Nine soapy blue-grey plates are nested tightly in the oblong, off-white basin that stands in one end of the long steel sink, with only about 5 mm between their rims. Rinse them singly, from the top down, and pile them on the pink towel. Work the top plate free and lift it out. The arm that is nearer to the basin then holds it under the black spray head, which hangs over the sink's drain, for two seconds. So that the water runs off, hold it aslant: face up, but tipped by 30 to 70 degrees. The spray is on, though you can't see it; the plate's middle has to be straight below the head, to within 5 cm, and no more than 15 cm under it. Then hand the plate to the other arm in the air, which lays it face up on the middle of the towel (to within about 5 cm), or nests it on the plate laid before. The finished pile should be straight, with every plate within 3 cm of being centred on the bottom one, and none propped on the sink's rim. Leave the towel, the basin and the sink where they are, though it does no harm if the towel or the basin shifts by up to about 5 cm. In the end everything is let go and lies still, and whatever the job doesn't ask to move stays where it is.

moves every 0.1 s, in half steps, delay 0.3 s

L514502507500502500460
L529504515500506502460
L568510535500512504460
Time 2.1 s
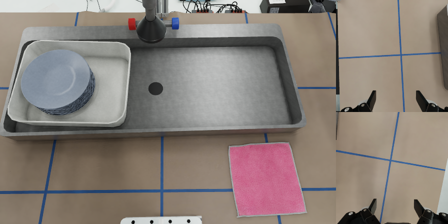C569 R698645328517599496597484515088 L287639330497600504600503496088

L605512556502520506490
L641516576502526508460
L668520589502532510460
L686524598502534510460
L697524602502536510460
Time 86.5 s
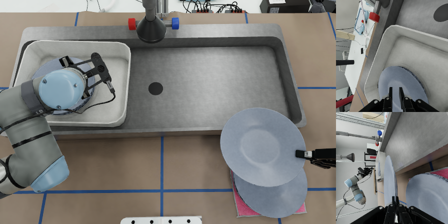C569 R602657276410537522536593490004 L422659348473581552543558431018

R544520442 L322560594465464477500
R526512463 L338562595469472477500
R513506479 L364560594473482479500
R507504488 L384558591477490479500
R504502492 L409548576483496483500
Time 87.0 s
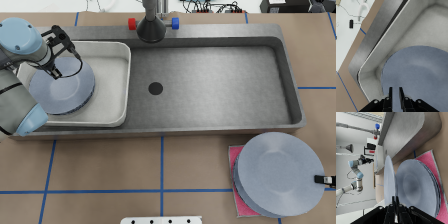C569 R613662262409537519536593492004 L393668362473592528564539434018

R502502494 L431538561487498487500
R500500494 L456524542492500490500
R500500496 L475514525496500494500
R500500496 L487506515
L494502508
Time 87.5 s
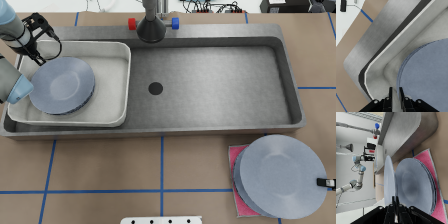C569 R613663261409537518536593492004 L378676373481597518570526433018

L498500506
L500498504
hold
hold
hold
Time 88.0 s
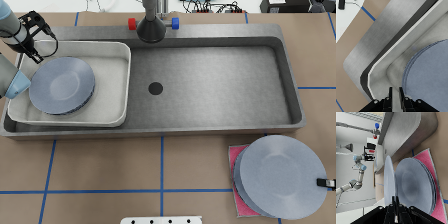C569 R613663261409537518536593492004 L377677375482597517570524433018

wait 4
L496508504500500500482
L494514506500500500482
L492528506500500500482
L492538508
L498536502500500500493
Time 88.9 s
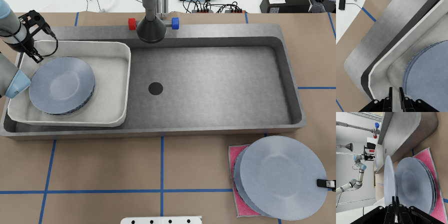C569 R613663260409537518536593492004 L377677376482597517570524433018

L504530496
L513522487
L521516479
L527514473
L531512469
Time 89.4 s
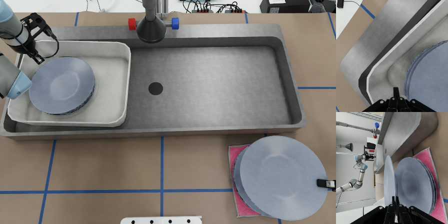C569 R613663260409537518536593492004 L376681376483597517570524433000

L530514465
L532514465
L530514465
L530514465
L523506471
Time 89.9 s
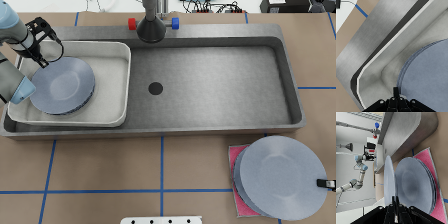C569 R613663260409537518536593492004 L380683373483597517570524433000

L517498477
L523478473500500502500
L529462467502500504500
L552446446506498510500
L571434429513498515500
